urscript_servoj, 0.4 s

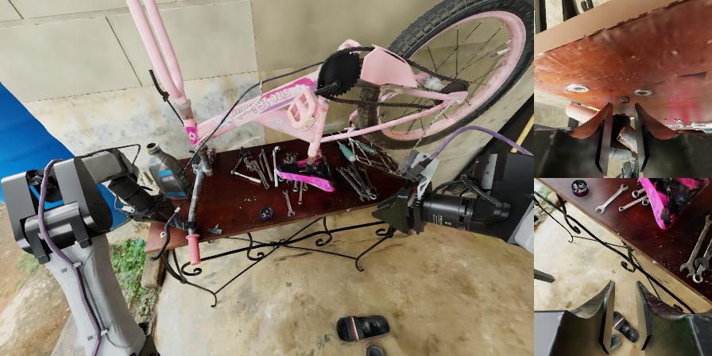R joints -17 86 56 -25 -59 -53, 354 -200 155, 53 74 -42, 82 -57 4, 23. L joints 33 138 109 -75 15 -49, 359 378 19, -5 -34 -94, 99 -12 -1, 24. Camera 54 -2 558, 68 14 -72, 13 -99 -7
servoj([-0.2900, 1.4937, 0.9723, -0.4423, -1.0290, -0.9317]) # right
rq_move(187) # right
servoj([0.5681, 2.4024, 1.8994, -1.3028, 0.2636, -0.8523]) # left
rq_move(184) # left

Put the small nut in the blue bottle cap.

servoj([-0.2872, 1.4882, 0.9541, -0.4720, -1.0531, -0.9346]) # right
servoj([0.5687, 2.3967, 1.9038, -1.3062, 0.2617, -0.8510]) # left
rq_move(181) # left
